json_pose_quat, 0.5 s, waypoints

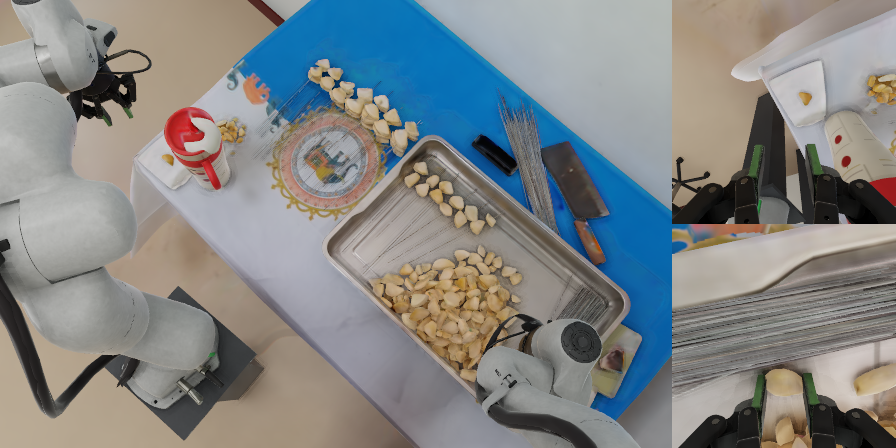R 443 -283 12, 0 0 -100, -98 22 0, 35. L 268 690 197, -8 -16 -98, 89 -46 0, 41. Camera 133 -17 1363, 20 17 -97, 64 -77 0
{"right": {"position": [0.443, -0.283, 0.012], "rotation": [0.000, 0.626, -0.780, -0.002], "gripper": 0.035}, "left": {"position": [0.268, 0.690, 0.197], "rotation": [0.046, 0.852, 0.516, -0.076], "gripper": 0.041}}

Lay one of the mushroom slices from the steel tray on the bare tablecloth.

{"right": {"position": [0.441, -0.283, 0.011], "rotation": [0.001, 0.628, -0.778, -0.004], "gripper": 0.040}}
